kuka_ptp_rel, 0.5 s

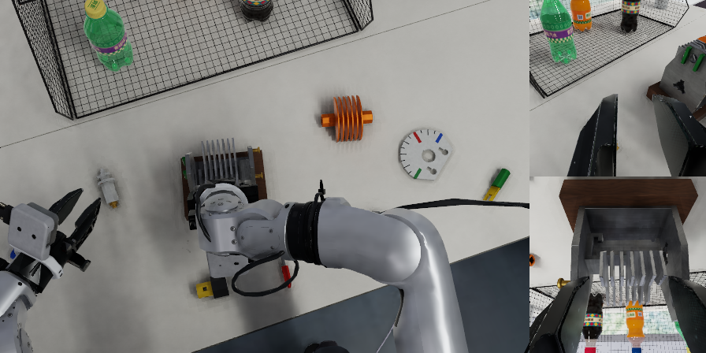R joints -118 -21 102 11 -9 0 63, 339 35 113, 50 -3 -86, 6 100 0, 55. L joints -16 52 19 -3 -39 34 -45, 348 212 140, 77 -58 -27, -59 -80 3, 24. Camera 87 22 917, 31 -5 -95, -17 -99 0

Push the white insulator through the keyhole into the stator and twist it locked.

R: PTP_REL {A1 -0.12, A2 -31.04, A3 -1.69, A4 -22.17, A5 1.93, A6 0.06, A7 -2.61}
R: GRIP(70.2)
L: PTP_REL {A1 -16.51, A2 -12.72, A3 4.29, A4 -12.49, A5 -13.13, A6 45.24, A7 43.88}
L: GRIP(36.5)
